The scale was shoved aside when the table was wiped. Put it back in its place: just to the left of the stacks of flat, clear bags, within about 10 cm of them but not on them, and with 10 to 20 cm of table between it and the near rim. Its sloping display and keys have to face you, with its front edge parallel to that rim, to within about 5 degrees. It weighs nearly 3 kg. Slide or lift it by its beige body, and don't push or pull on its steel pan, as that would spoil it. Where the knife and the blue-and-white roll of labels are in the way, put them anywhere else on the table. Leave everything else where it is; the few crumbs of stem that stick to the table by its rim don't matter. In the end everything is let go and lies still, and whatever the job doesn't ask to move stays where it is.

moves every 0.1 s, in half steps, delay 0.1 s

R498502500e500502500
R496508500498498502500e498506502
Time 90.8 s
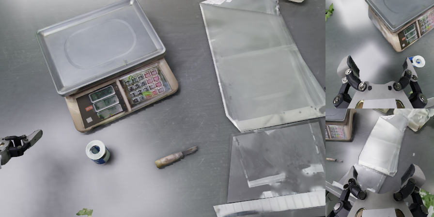C567 R602639328459559569586499551127e639642218 L411659303512557581599500485126e400668190

R490520499498496502500e498510504
R484530500496494504500e496516504
R476540499495492506500e493522507
R466546500495488506500e491526509
R456552501493484505500e488528515
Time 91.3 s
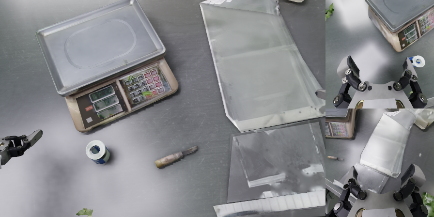C567 R597647327453560564582504557127e637646220 L411659303512557581599500485126e400668190

R444552500493482505500e486530520
R432554498493480507500e483534524
R416556496493476507500e480534530
R400554493493472505500e478532536
R389548489496468504500e473530543
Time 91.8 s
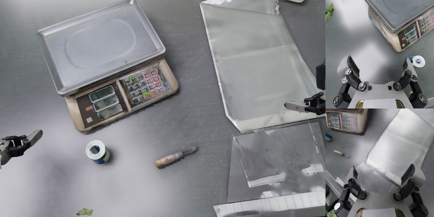C567 R578660326438561550569512571127e633653226 L411659303512557581599500485126e400668190

R379542486498464504500e470528549
R370538479498460502500e468522553
R366534472500458500500e465514558
R363528466502456496500e463508560
R364524458503456494500e462502564
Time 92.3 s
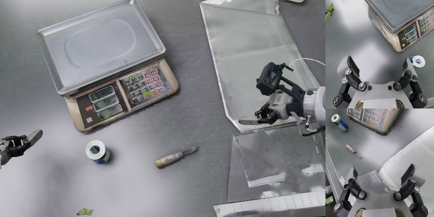C567 R546670320424561525540513591127e625658239 L411659303512557581599500485126e400668190

R371520451505454493500e460494566
R381520446505454489500e460486564
R392522443508454485500e460478564
R406524443510456483500e461472560
R420526442508458481500e463468556
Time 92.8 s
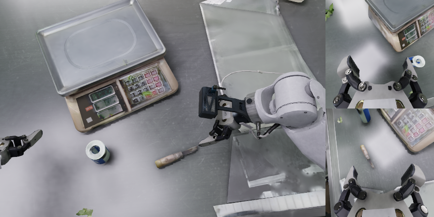C567 R518676306427568497502506600127e616655254 L411659303512557581599500485126e400668190

R436526446508460481500e464464550
R451528450510464479500e467462544
R465530456510468479500e472462537
R476530461510472479500e474462533
R485528470508476481500e477464528
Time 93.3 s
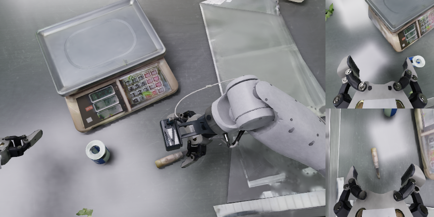C567 R506683294443580483472500596127e608647264 L411659303512557581599500485126e400668190

R493524477508478483500e479468522
R498518484506484487500e484474516
R501514490505490491500e489480511
R502508496503494494500e493488507
R500504498e496494504
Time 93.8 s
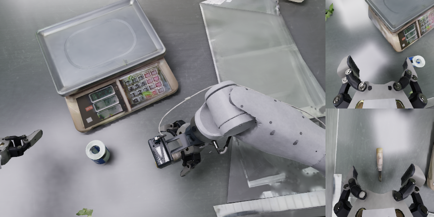C567 R506688290454586480460499592127e604641269 L411659303512557581599500485126e400668190

hold
hold
hold
hold
R498512498500498500460
R498526496500498500460
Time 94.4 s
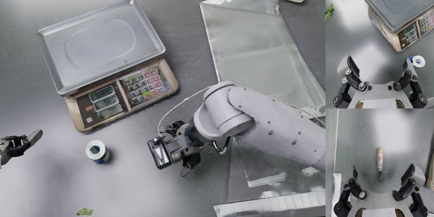C567 R506689290454587480459499591105e604641269 L411659303512557581599500485126e400668190

R499536494500500500461
R498534496498500500480e500502500
R499528494498498500492e500496502
R504522500
R502518498
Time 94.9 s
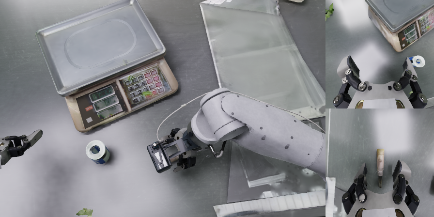C567 R505696289454587480458499591076e604643268 L411659303512557581599500485126e400668190

R500512498
R500512498
R500514500
R500518498
R500516498
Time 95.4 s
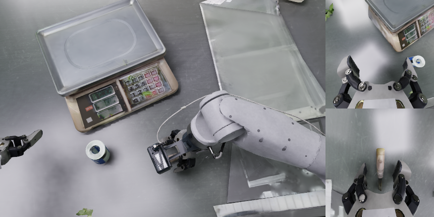C567 R505699289454587480458499591076e604644268 L411659303512557581599500485126e400668190

R500508498
hold
hold
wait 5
R500504498500500498460
R500504498500500498460
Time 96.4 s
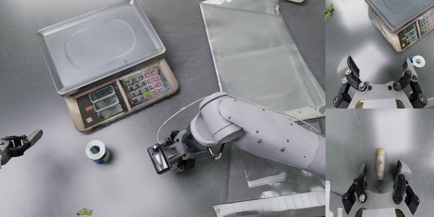C567 R505699289454587480458499591064e603644268 L411659303512557581599500485126e400668190

R502500500500500498460
R502500498500500498464
R504500500500500500476
R502498500498500500488
R502498500498500500488
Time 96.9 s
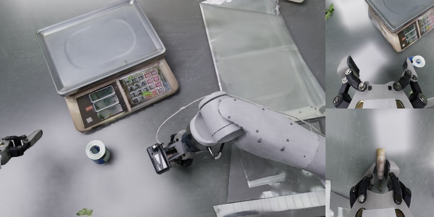C567 R505699289454587479458500591021e603644268 L411659303512557581599500485126e400668190

R502500502500500500488
R500480498
R498458496502502500490
R494448481502510500490
R492448467502514500490
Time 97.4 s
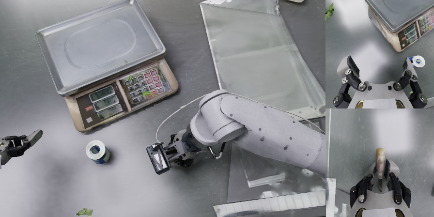C567 R504692286454587481463500593021e605642268 L411659303512557581599500485126e400668190

R488466446502518500490
R485482436502522500490
R486498432502520500490e515492492
R489504440500516500490e511494495
R495506455500512500490
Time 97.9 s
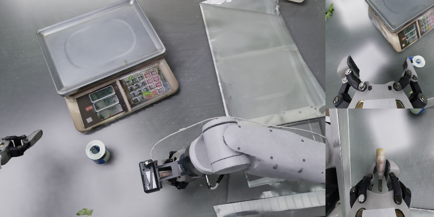C567 R500689272451587490480500598021e608640267 L411659303512557581599500485126e400668190

R495514471502508500490
R496522479500506500490
R498522482
R498518486500504500490
R497514490
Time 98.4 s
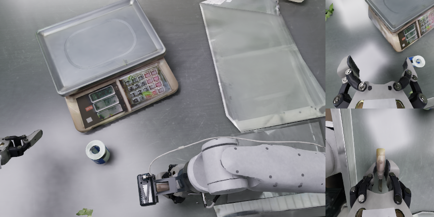C567 R500694268451587493485499599021e608642266 L411659303512557581599500485126e400668190

R499512490
R499512494500502500490
R499514494
R500514496
R500506496
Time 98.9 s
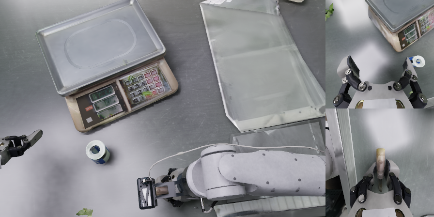C567 R499697267451587494486499599021e608643266 L411659303512557581599500485126e400668190

hold
hold
hold
R500500500500502500528 L513502493498506502475
R500504502500502500528 L523504489496510502475
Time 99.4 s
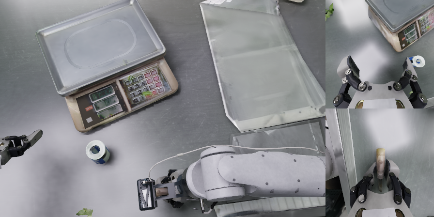C567 R499697266451587494487499599035e609643265 L413659303514558581598500483111e398667189

R504486500500500500521 L539508480492518503484e472468485
R510466501 L551510476489522505500e462456482
R515442510500502502500 L549512473491522507500
R520432516500504502500 L549512475491522505500
R514450516 L532510484494516503500e473464491
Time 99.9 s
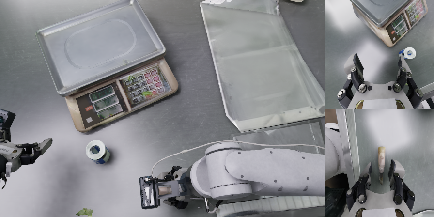C567 R502688267451587493488502599047e611640264 L423661297525564573594502466102e394661187

R516464536495512506500 L534508484493516505500e467454492
R524470551487522507500 L543516477489520507500
R519478546493518505500 L534512484494514503500
R517486546493518505500 L534510488494514503500e479466504
R520488555487524509500 L544514483491520505500e473454509
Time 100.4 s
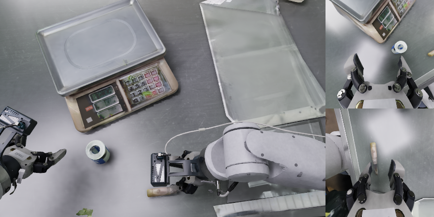C567 R507682277445583494503509600047e616638261 L433663293534569564588502452102e388654188

R526488569485530508500 L550520482489524507500
R527490565485528508500 L552520484489524505500
R517494542491518505500 L531512492494514503500
R514496538493516505500 L525512493496512504500e486470513
R512494536491516505500 L527516491496514504500e484468514
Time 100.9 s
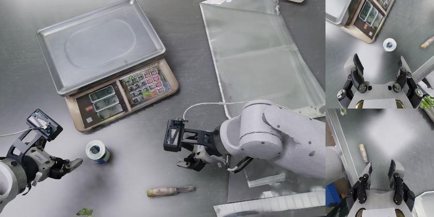C567 R511680289439580496520520596047e619638258 L443667290540574553579501438102e385648192

R516494540491516505500 L527516491494514503500
R511496529494512503500 L521512494496510502500
R509496525494510503500 L516508498496508502500
R508496519496508504500 L514508498496506502500e495486511
R508496519496508502500 L514506498498506502500e493482509
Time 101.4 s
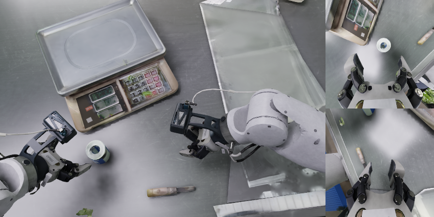C567 R514679296437578497528526592047e620638257 L447670289543577547574500432102e384645195

R506498515496506502500 L510506497
R506498515498506502500 L510504497498504500500
R505496513498506502500 L510504497498506500500
R505496513498506502500 L510506497498506502500
R505498513498506502500 L508504497e495486507
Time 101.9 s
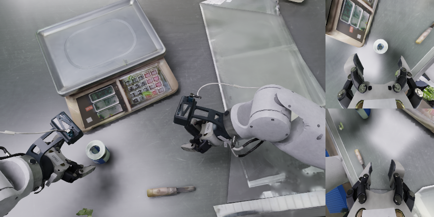C567 R515678299436577499532528591047e620638257 L450671288544578544571500429102e383643197

R503498508 L504502500e494484501
R502498504
hold
hold
hold
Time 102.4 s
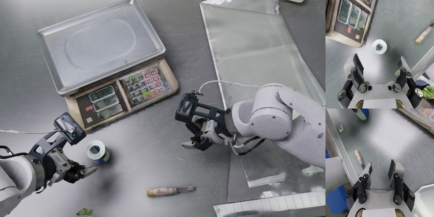C567 R515678299436576499533529590047e620638257 L450672289544578544571500429102e383644198

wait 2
L507520507
L515540514
L520552514
L518548514
L517542510
L515534508
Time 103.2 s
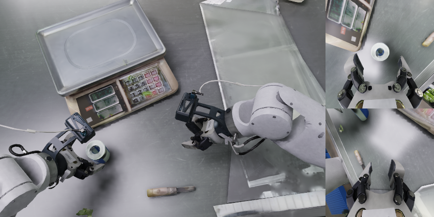C567 R515678299436576499533529590047e620638257 L453682292544578544571500430102e386648200

L513526508
L507516505
L506512503
L506514505
L508514503
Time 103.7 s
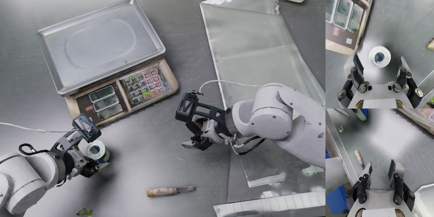C567 R515678299436576499533529590047e620638257 L455686294544578544571500429102e387652201

L506512503
L506510505
L506512505
L506510503
L504506500
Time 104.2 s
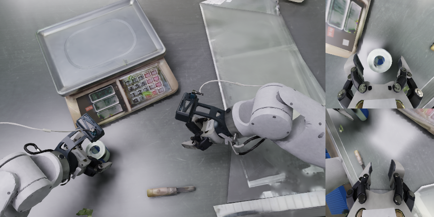C567 R515678299436576499533529590047e620638257 L456689295544578544571500429102e388653202

hold
hold
hold
L500500500500502498460
L500500500500502498460
L500500500498500500460
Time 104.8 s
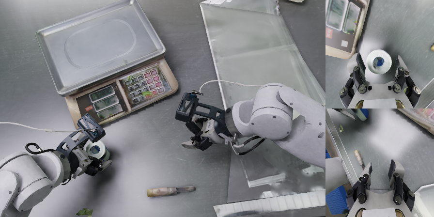C567 R515678299436576499533529590047e620638257 L456690295545578544570500429064e389654202

L500498500500500500472
L500498500500500500484
L500500500500500500484
L500500500500500500484
L494480495
L489460493
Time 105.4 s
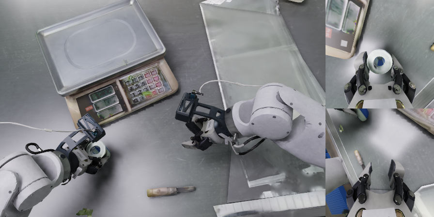C567 R515678299436576499533529590047e620638257 L456687294545578543570498429059e387651200

L466456484
L449462472
L455478475502502502490
L453490470
L446498464
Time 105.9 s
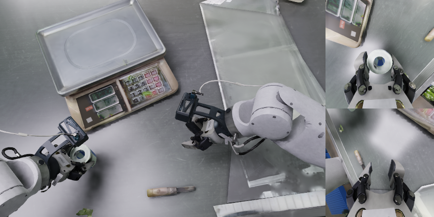C567 R515678299436576499533529590047e620638257 L447681288546577543569499428059e382641193

L448504466
L448506464498502502490
L446506462e502476444
L448508466e514532445
L459516475
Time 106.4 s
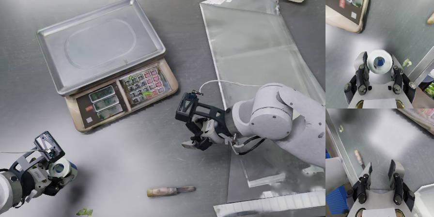C567 R515678299436576499533529590047e620638257 L433682278546578542568500427059e380630180

L468520482
L474520485500500500490
L479516488
L483514492
L487512492
